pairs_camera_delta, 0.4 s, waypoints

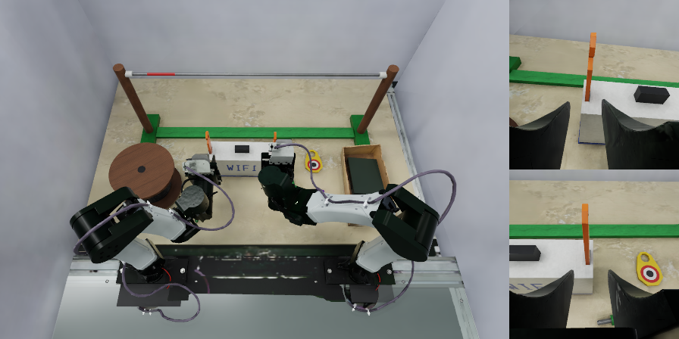R 65 -36 936, 1 -77 64, 100 1 -1, 40. L -143 -34 937, -2 -91 42, 100 -4 -4, 39. Camera 957, 1 -48 -88

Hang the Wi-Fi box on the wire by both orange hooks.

R: position x=-4 y=-8 z=-2 rotation rx=+0.5 ry=-0.7 rz=+0.3 grip=+1 | L: position x=+3 y=+3 z=+11 rotation rx=-2.1 ry=-2.6 rz=+2.7 grip=-1
